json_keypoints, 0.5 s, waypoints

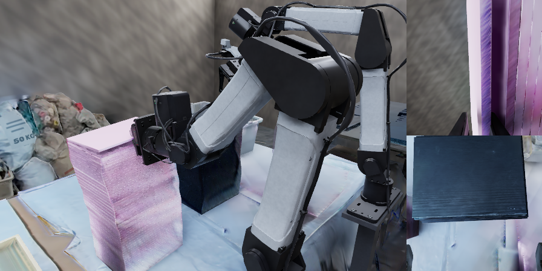R 436 -178 456, 57 -2 -82, -3 -100 0, 98. L 421 196 399, 98 -13 -17, -18 -4 -98, 17. Camera -188 589 655, 66 -67 -34, -71 -70 0
{"right": {"points": [367.7, -176.2, 555.0, 437.7, -119.4, 456.2, 434.3, -237.4, 456.5]}, "left": {"points": [303.5, 211.3, 419.3, 417.5, 195.2, 380.9, 424.0, 196.6, 417.1]}}

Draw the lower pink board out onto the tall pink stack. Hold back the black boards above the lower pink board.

{"right": {"points": [367.7, -176.2, 555.1, 437.7, -119.3, 456.3, 434.3, -237.5, 456.6]}, "left": {"points": [291.4, 213.0, 446.7, 395.4, 195.1, 386.5, 409.2, 196.7, 421.9]}}
